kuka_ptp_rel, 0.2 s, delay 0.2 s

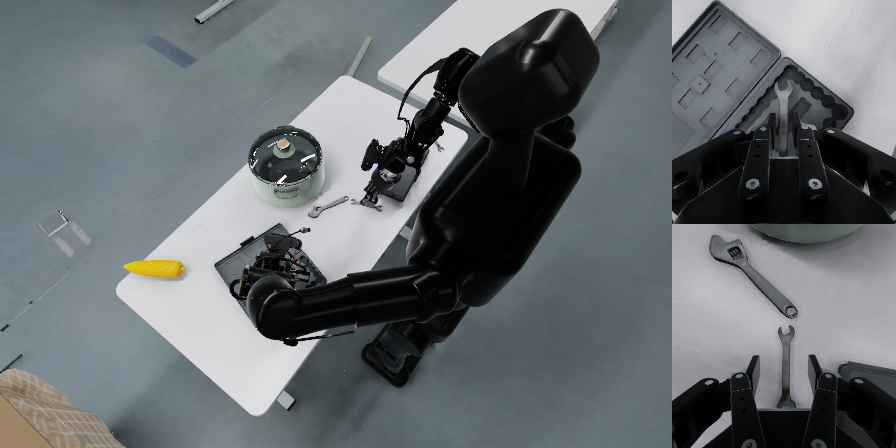R joints 90 -12 -37 96 -38 -4 -31, 360 -90 57, 36 16 -92, 41 -91 0, 49. L joints -78 48 31 -85 109 -10 -22, 347 260 71, 19 -36 -91, -88 -47 0, 20. Camera -53 507 1113, 34 -37 -86, -75 -66 -1

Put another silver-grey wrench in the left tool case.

R: PTP_REL {A1 1.88, A2 1.49, A3 -2.79, A4 0.02, A5 2.40, A6 -1.58, A7 2.16}
R: GRIP(49.8)
L: PTP_REL {A1 2.09, A2 -0.81, A3 0.12, A4 4.77, A5 -0.52, A6 1.98, A7 -1.97}
L: GRIP(0.0)
